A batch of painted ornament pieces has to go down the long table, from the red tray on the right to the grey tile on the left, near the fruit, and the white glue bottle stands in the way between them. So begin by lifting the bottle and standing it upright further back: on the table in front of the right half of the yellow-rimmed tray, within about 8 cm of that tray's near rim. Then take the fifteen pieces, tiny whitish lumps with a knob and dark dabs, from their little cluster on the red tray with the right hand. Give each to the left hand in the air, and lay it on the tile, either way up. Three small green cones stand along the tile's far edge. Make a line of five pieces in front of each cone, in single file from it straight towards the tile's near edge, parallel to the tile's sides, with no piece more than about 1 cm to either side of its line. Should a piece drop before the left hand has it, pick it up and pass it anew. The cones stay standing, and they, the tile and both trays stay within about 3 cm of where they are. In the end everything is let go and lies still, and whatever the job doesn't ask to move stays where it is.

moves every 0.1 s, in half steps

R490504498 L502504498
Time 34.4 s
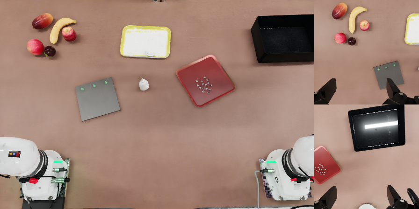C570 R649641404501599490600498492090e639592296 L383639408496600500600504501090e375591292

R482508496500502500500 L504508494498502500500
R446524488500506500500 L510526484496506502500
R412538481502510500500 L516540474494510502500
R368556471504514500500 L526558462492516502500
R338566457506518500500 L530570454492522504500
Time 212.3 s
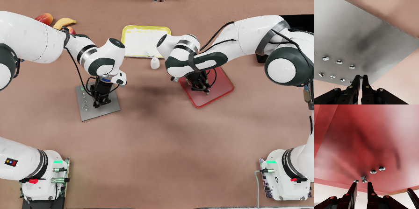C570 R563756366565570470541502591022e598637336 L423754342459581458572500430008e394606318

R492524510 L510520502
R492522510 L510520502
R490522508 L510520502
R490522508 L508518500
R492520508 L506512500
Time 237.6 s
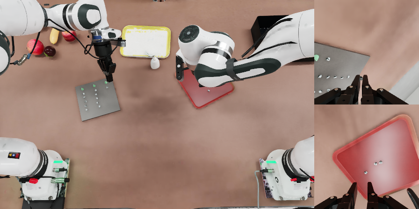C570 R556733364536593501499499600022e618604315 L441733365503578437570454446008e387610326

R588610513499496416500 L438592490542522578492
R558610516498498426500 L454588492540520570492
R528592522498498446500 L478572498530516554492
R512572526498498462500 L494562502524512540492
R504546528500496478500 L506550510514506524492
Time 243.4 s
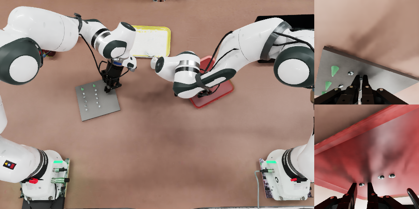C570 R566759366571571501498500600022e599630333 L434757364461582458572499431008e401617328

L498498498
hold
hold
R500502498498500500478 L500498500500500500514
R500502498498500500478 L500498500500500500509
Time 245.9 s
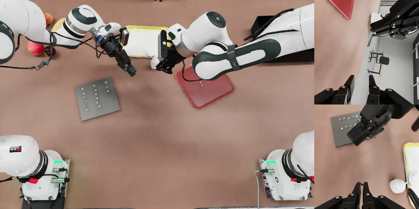C570 R498716373444583501498497600008e628611328 L475715366564520426520403491029e377626341

R420466494492500550492 L568454530478480446500
R444474494492500534492 L554462530486484462500
R468478498496500518492 L542468528492488474500
R480476498498500508492 L538472526496490482500
R490476498 L534476524498492486500
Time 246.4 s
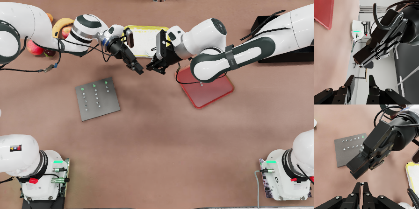C570 R489715373430571499498500600008e630620337 L482712367569504428506400499029e375634345

R494476496 L532480522498492488500
R496480494 L528484522498492488500
R498482494 L526488522498490490500
R498484494 L522490522498490490500
R500486494 L518490522498490490500
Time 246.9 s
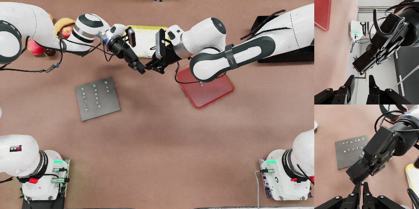C570 R488713373429570498498500600008e630620337 L484711367569504428504400499029e376635346

R504490498 L518490522498490490500
R506494500 L518490522498490490500
R508498500 L518490522498490490500
R508500500 L514494520500492492500
R508502498 L508498516500494494500
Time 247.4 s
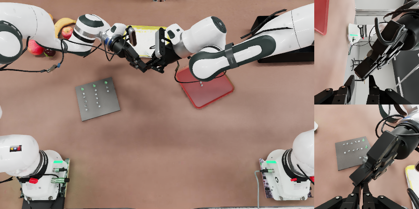C570 R487711373429570499498500600008e630619336 L486710369571501430501400500029e376636346

R506504498 L504500510
R506504498 L500500506
R504506498
R504506498
R504504500
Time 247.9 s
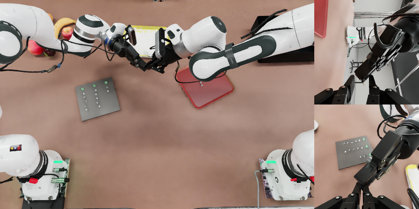C570 R488712372430571498498500600008e630618335 L486710371572499431499400500029e375637347

R504502500
hold
hold
hold
hold
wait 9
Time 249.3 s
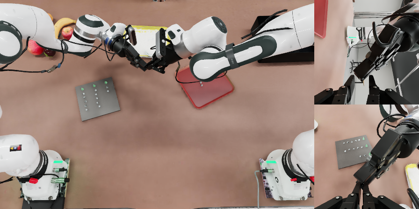C570 R488712373430571499498500600008e630618335 L486710371572499431499400500029e375637347

L500500498500500502471
L500500498500500502471
L500500496500500502471
L500500496500500502486
L498500498500500502489
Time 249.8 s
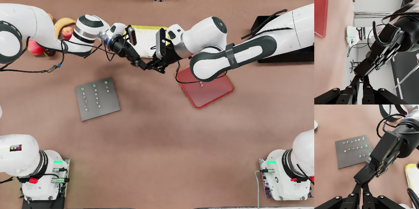C570 R488712373430571499498500600008e630618335 L486710371572499431499400500011e375637347

L498500498500500502489
L494500498500500502489
L492500498
R498500500500500500514 L492500498
L490500498
L490500498
R498500500500500500490 L492500498500500502492
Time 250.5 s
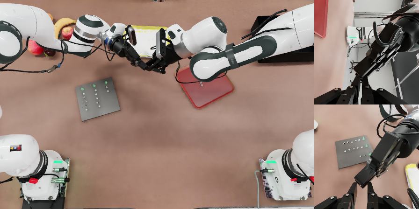C570 R488712373430571499498500600021e630618335 L486710371572499431499400500008e375637347

L492500496500500502492
L492500496500500502492
R498500500500500500511 L492500498
R498500500500500500511 L492500498
R512502502500500500511 L480504498
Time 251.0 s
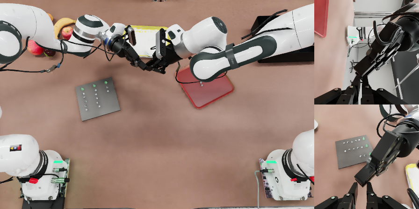C570 R488712372430571499498500600020e630618335 L486710370572500431500400500008e375636346

R526506502 L470506496502502502492
R562518502496504488500 L448516490506506512492
R594528501492508478500 L428526482512510520492
R628542499484516456500 L410536473522518540492
R646548497480520438500 L402542469530522556492
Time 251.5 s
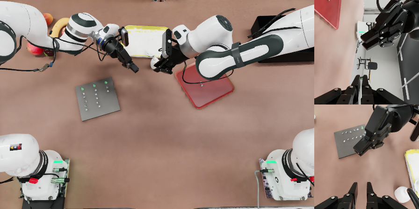C570 R500717373438578497502506600020e633615332 L474716369569512429512401494008e374631343

R656548495476526422500 L400544467536526572492
R658546499477530412500 L402546465542528582492
R652540507477534410500 L406548463543530586492
R640534511477534410500 L408550463545530588492
R634542513477532412500 L408558463543530588492
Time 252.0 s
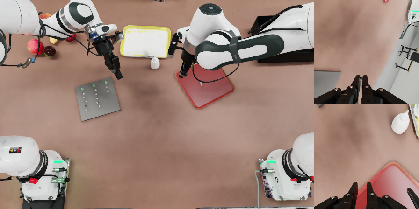C570 R529726370488598487529516594020e624606320 L455725364536560428555424465008e380614331

R632558517475530412500 L408566465543530586492
R628582521471528412500 L410578467543530586492
R618604521469528414500 L414588471541530584492
R592618523466528418500 L432588476540528578492
R572626522468526422500 L448586482536526572492
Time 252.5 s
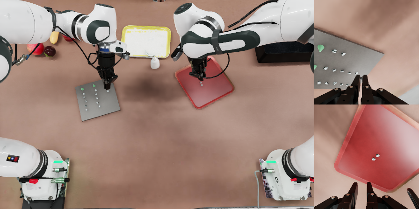C570 R554735370536588468554508584020e613617329 L438739358483583447574475438008e391607321

R542612522474522436500 L472570492528520556492
R520594522480516448500 L488558500522514542492
R508566520486508466500 L500546510512508524492
R504542520492502480500 L502538514506506514492
R508524518496498488500 L502530516502504508492
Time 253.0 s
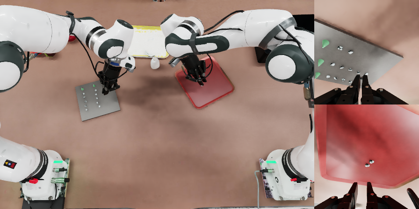C570 R556748371552573455564502577020e601639339 L435745356462583458573498431008e397608320

R512514516498496492500 L504524518502502506492
R516512514500496492500 L508522516
R518514510500496492500 L512522514
R518516506498494492500 L514520512
R520518506498494492500 L512516508
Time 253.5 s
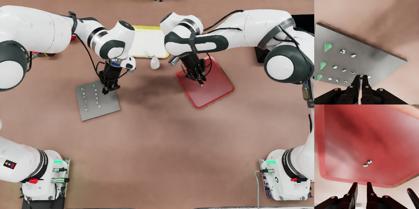C570 R556747372553572455564501577020e600640339 L434748357461582459572500431008e398610322

R514518506498496494500 L508510506
R508518504 L502502504
R502512504 L498494502
R500504504 L496490500
L494490496
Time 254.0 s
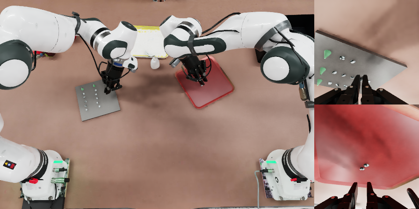C570 R558750373555570455563500577020e599643340 L436750359460582459572500431008e400612323

R500494502 L494490494
R500494500 L494492494
R502496498 L496492496
R502498498 L498492496
R502498498 L498494498
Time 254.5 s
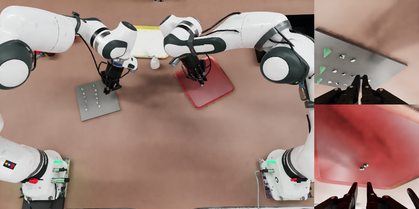C570 R557750373555571455563500578020e599643340 L435749358460582459572500431008e400612323

R502498498 L498494498
R502498498 L498494498
R502498498 L498496496
R502498498 L498498496
R502498498 L498500496
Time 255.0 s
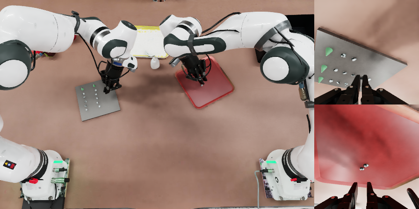C570 R557750373555571455563500578020e599643340 L435749359460582459572501431008e399612323

R502498498 L498500494
R502498498 L498502494
R502498498 L500500496
R502498498
R502498496
hold
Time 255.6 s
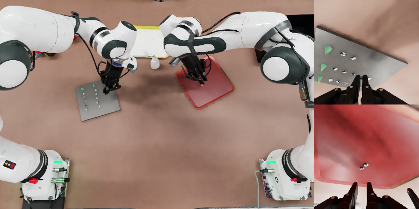C570 R557750373555571455563500578020e599643340 L435748358459582459572501431008e399611323

hold
hold
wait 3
R498504502 L500506500
R498508502 L500508500
R498516500 L502516500
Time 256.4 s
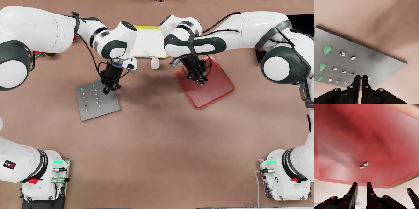C570 R558750373555570455563500578020e599642340 L435748358459582459572501430008e399611323

R498524500 L502524502
R498532498 L502532502
R496540498 L502536504
R494540498 L502538506
R492538498 L502540508
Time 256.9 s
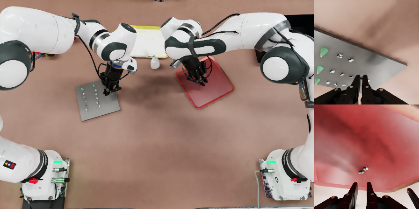C570 R558753372555571455563500578020e599643340 L435751357460582459572500430008e399612323

R492532500 L502540508
R492524500 L500540510
R492520502 L500538512
R492518504 L498536512
R492518504 L498532514
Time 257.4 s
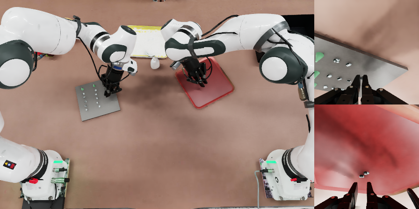C570 R558755372555571455563501578020e599644340 L435753356461582459572499430008e400613324

R492520504 L500528514
R492522504 L500526514
R492524502 L500524514
R490524504 L500524514
R490522504 L500524514
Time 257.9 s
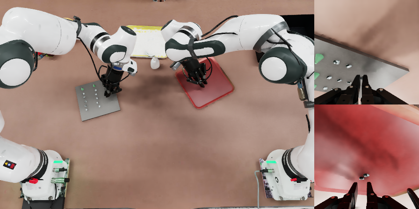C570 R559756372555571455563501578020e599645341 L435755357461582459572499430008e400613325

R490522504 L500520512
R490520504 L504514510
R490518506 L506508510
R490518506 L506502506
R490516506 L502496504
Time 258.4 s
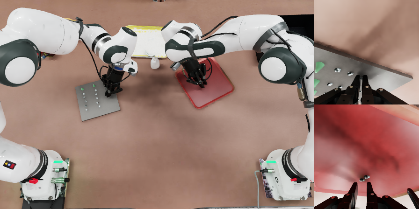C570 R559757372554571455563501578020e599645341 L435758358460582459572500431008e401616327

R490516506 L500494500
R492514506 L498494498
R492510508 L496494496
R494506506 L494494496
R496504506 L494494496
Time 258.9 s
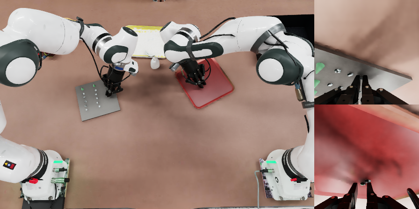C570 R557759372555571455563501578020e598647341 L436758358460582459572500431008e401616327

R498504502 L494494496
L496494498
L498494498
L498496498
L498496500
L500496500
L500496500
L500496500
L500496500
hold
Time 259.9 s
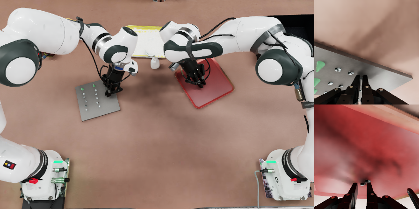C570 R557759372555571455563500578020e598647341 L435757358460582459572500431008e401616327

hold
hold
hold
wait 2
R502502500500500500481 L498500496498500500514
R502502500500500500481 L498500496498500500509
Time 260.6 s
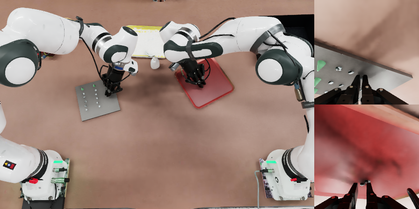C570 R557759373555571456563500578013e598647341 L435757358460582459572501431012e401616326

R500502500498500500481 L500500498500500500509
R498502494498500502492
R498498494498500502492 L500496498
R498494494498500502492 L500488498
R494470494 L504466500498500496500
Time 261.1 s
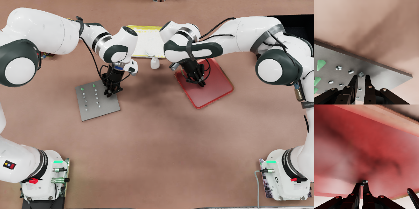C570 R558759373555571456563499578008e598648341 L435757358460582459572501431017e401616326

R492446494 L510444500498498494500
R470412494502496514492 L528420504490494480500
R450380494506492524492 L546406506482490466500
R422364492514484546492 L564404512472482446500
R408362485518476564492 L574412522466478432500
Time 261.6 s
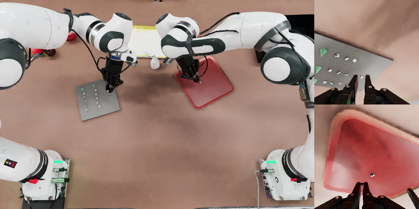C570 R546749376546581463559503581008e599640338 L441742359475583451574484435017e396610322

R404372473522470578492 L582422528460474422500
R410382463524468582492 L588428531459472416500
R418394460525466584492 L596432533457472414513
R424406460527466584492 L602434535457472412513
R424414462527466584492 L610438537455472410512
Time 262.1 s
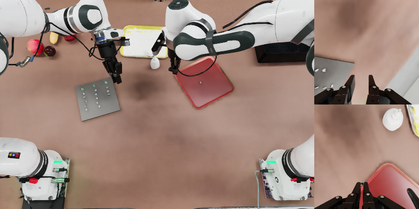C570 R518730376497599485534515593008e613617330 L455726362525569432563435457029e385610326

R424420466529466584492 L614442541455470408500
R422426470530468582492 L614442545453470408500
R418430474530468582492 L610440547455470408500
R424440478528472574492 L602442549459472414500
R424448482524474568492 L592444549462472420500
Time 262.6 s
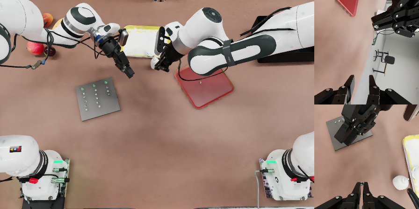C570 R497716374446584499506505600008e625611328 L473715364562526426525404487029e377622338

R438466484516482552492 L576456546470478436500
R450478486508486538492 L562464544478482452500
R470490488504492522492 L548474540486486468500
R486494488502494510492 L542478538492490478500
R498492490 L536482534496492484500
